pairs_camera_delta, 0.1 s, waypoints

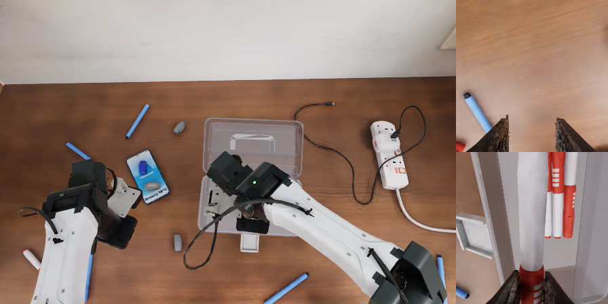R 59 142 761, 5 32 95, 12 -94 31, 15. L -248 191 761, 0 43 90, 95 28 -13, 32. Camera 878, -2 -45 -89

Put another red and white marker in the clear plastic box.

R: position x=-11 y=-10 z=+2 rotation rx=+2.4 ry=-1.8 rz=-4.0 grip=-15 | L: position x=-71 y=+30 z=-2 rotation rx=-1.3 ry=-8.6 rz=-21.3 grip=+4
